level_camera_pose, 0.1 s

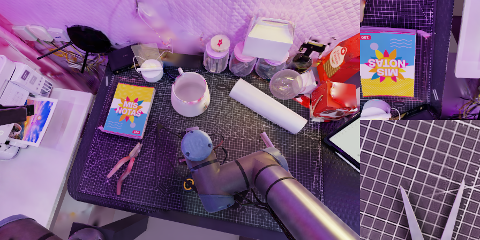R 0 802 110, 1 100 0, 99 -1 15, 28. L -404 394 179, 6 87 49, -99 -2 16, 88. Camera 820, -8 94 33, 100 8 0
R500700278501600500599499515028 L399598295506587549401498516088

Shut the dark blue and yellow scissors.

R500700278501600500599499515000
